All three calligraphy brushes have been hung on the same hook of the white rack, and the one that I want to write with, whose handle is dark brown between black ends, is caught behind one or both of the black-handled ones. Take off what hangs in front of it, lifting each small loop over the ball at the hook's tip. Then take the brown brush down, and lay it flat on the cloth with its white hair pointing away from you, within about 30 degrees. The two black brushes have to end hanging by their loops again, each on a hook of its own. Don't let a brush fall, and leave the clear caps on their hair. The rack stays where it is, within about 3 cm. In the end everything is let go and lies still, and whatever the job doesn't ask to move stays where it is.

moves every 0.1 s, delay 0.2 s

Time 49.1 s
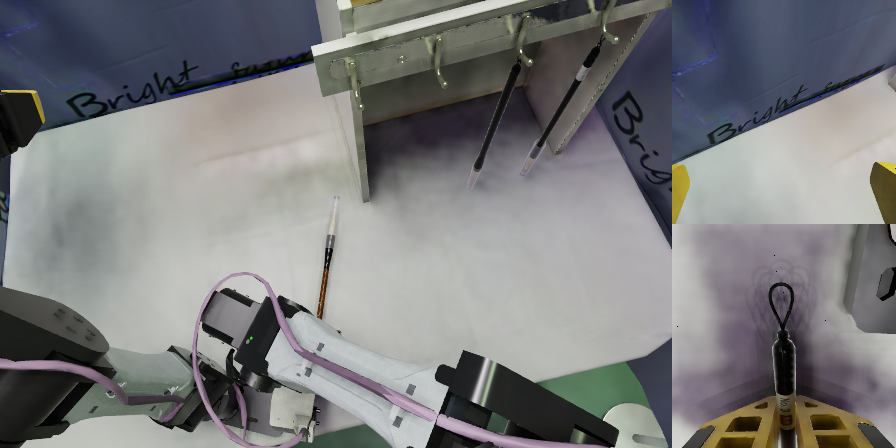C569 R479681261500600500401500513008 L395610332521555580597497476094

R499501500500500501518
R493501502501500503500
R493501502501500503500
R493501502501500503500
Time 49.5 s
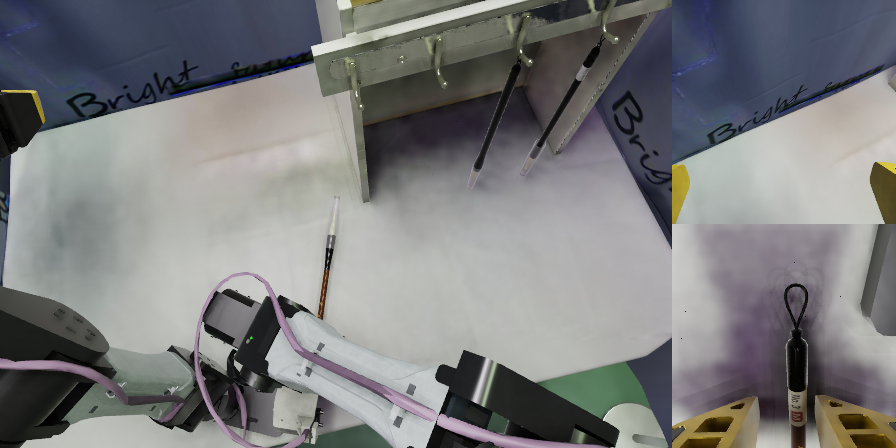C569 R481680261503600499401503513029 L395610332521555580597497476094

R493493502501500503500
R494486502
R494474501
R494463500
R494451497
R497444492
R500446489
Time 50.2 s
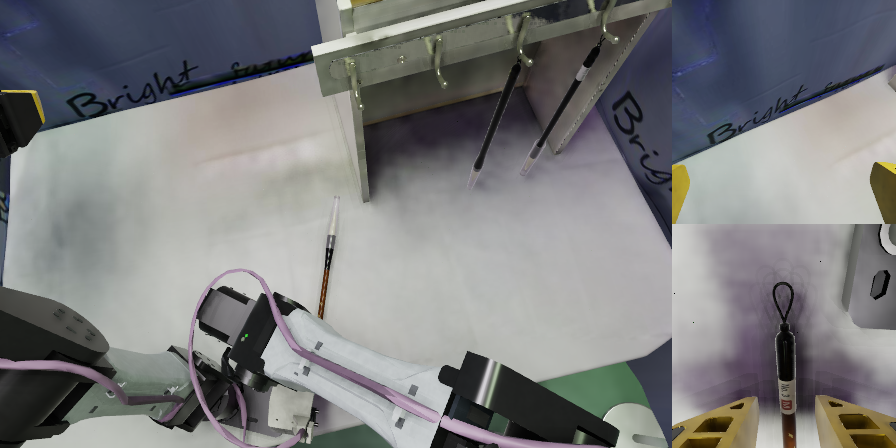C569 R479677261502600498401502513029 L395610332521555580597497476094

R503452489
R506466493
R506476496
R505481498
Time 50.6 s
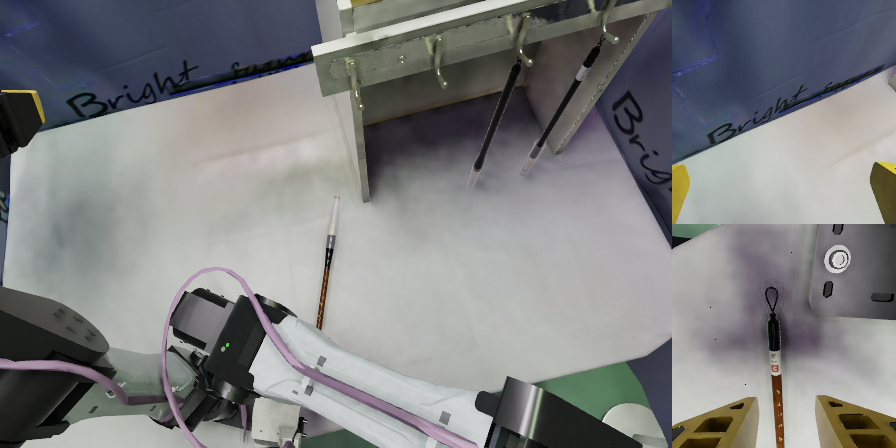C569 R477667259500600499401500512029 L395610332521555580597497476094

R503481500
R501481500
R500482501502501502500
R500483501502501503500
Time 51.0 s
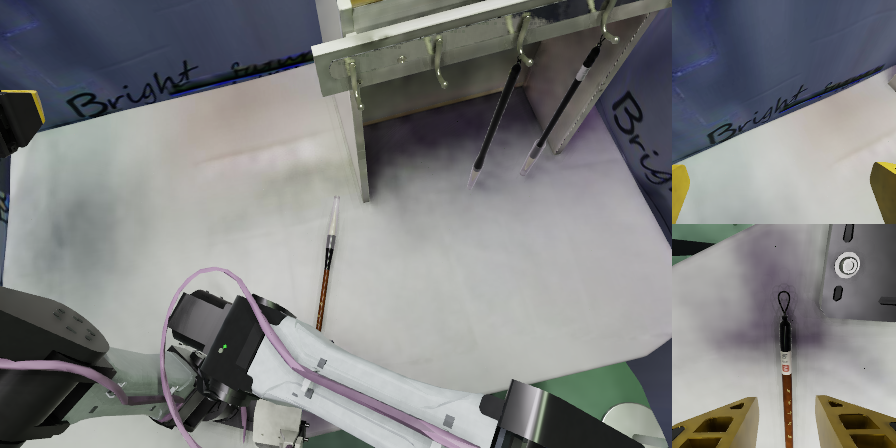C569 R478665257502600498401503513029 L395610332521555580597497476094

R500489501
R501496500
hold
R500502501
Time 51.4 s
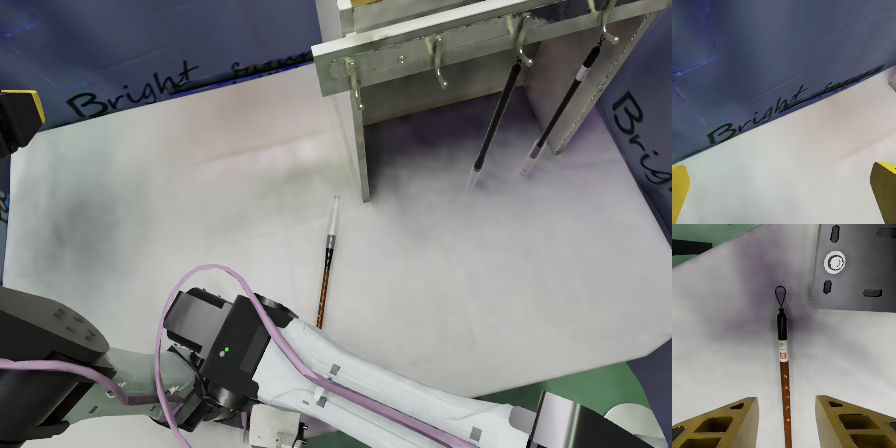C569 R478660257499600499401499514029 L395610332521555580597497476094

R500502502
R500502502
R500502501
R500502501
R500502501
R500502501
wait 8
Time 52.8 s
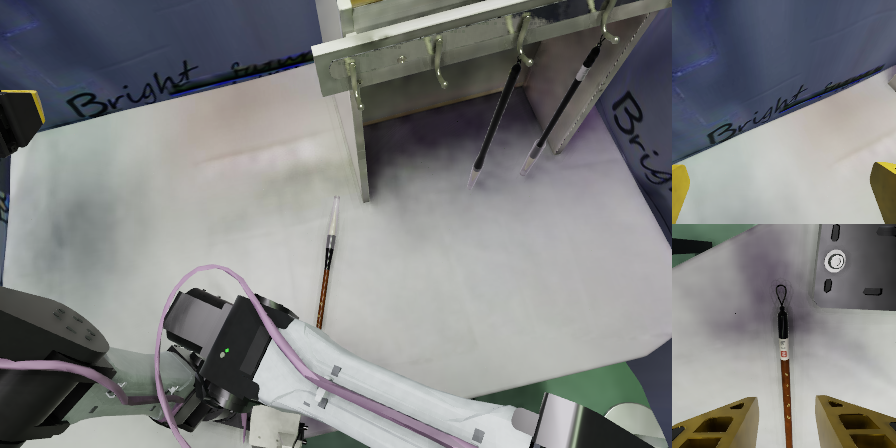C569 R478660258499600500401499514029 L395610332521555580597497476094

hold
hold
hold
hold
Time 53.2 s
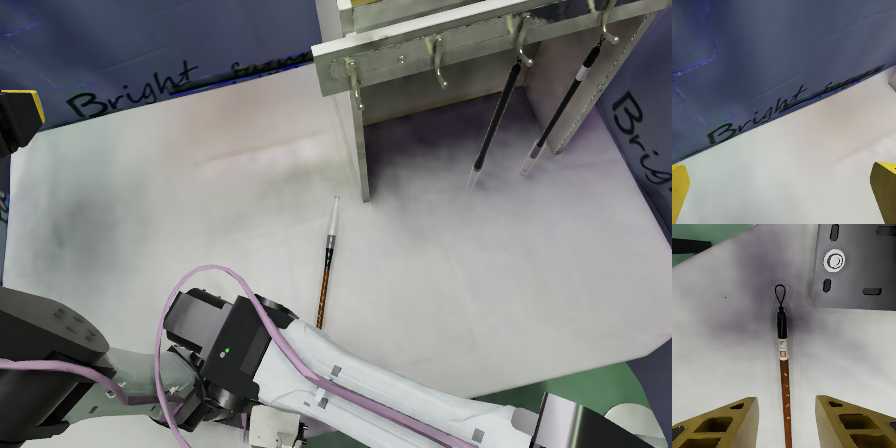C569 R478660258499600500401499514029 L395610332521555580597497476094

done
